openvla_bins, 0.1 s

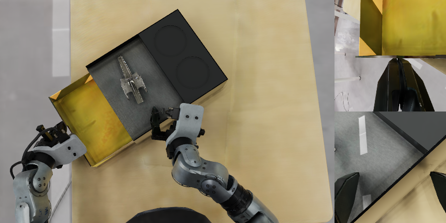R 10 4 815, -18 -63 75, 93 15 35, 78. L -247 34 826, 15 -65 75, 40 73 55, 0. Camera 859, 0 -19 -98

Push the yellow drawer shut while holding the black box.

128 128 128 128 129 128 243 132 125 129 124 134 126 0
